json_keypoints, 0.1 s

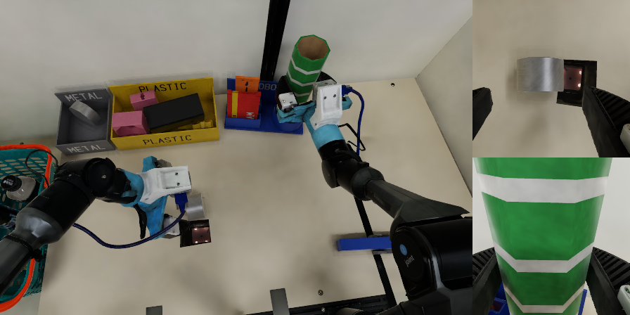R 534 -256 183, 99 10 -7, 11 -99 1, 68. L 295 55 89, 3 -41 -91, -100 -6 -1, 82. Camera 114 -36 706, 41 -7 -91, -13 -99 2
{"right": {"points": [415.3, -268.2, 192.0, 529.7, -211.9, 183.1, 539.0, -299.4, 183.7]}, "left": {"points": [291.5, 104.3, 198.5, 244.5, 51.7, 88.9, 345.8, 57.8, 89.5]}}

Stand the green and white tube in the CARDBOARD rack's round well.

{"right": {"points": [415.1, -268.4, 190.9, 531.5, -232.1, 180.0, 536.5, -279.6, 180.2]}, "left": {"points": [291.5, 104.3, 198.5, 244.1, 51.7, 88.9, 346.4, 57.9, 89.6]}}
